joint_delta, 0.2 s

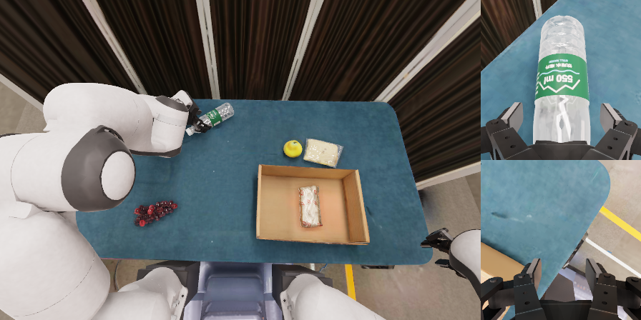R joints -28 -33 -38 -161 -26 130 -33, 156 -561 206, 0 0 -100, -83 -55 0, 46. L joints 6 35 -11 -114 -75 156 75, 651 159 56, 36 -50 -78, -81 -59 1, 80. Camera 162 -10 865, 36 1 -93, 4 -100 1

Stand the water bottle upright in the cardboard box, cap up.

R500500500500500500500499 L486547491542480533519500
